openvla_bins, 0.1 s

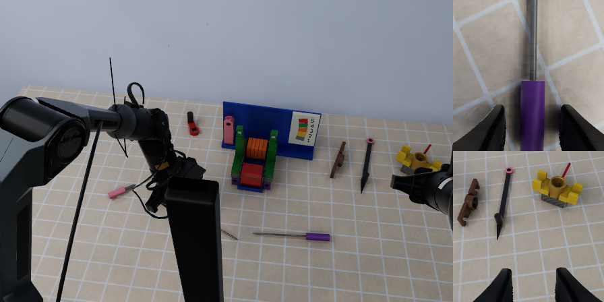R 333 53 702, 17 -6 98, 97 17 -16, 30. L -91 120 907, 25 75 61, -53 63 -57, 33. Camera 766, 0 -67 -74

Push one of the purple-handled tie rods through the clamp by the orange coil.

128 128 128 128 128 128 77 127 128 128 127 128 128 87
